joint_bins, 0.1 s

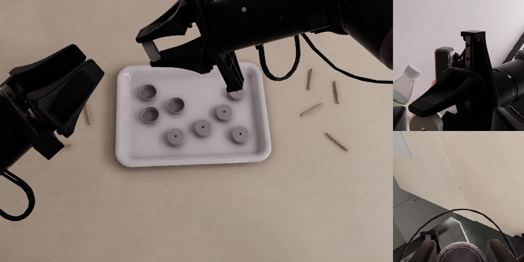R joints 27 108 -82 68 59 16, 316 48 263, -1 88 -48, -36 -45 -82, 28. L joints -23 65 -15 26 -60 -50, 258 122 301, 70 -68 20, -67 -53 52, 51. Camera 6 -1 696, 42 -1 -91, 4 -100 3

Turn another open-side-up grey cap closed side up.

127 126 128 138 133 131 55 123 130 124 123 124 130 133
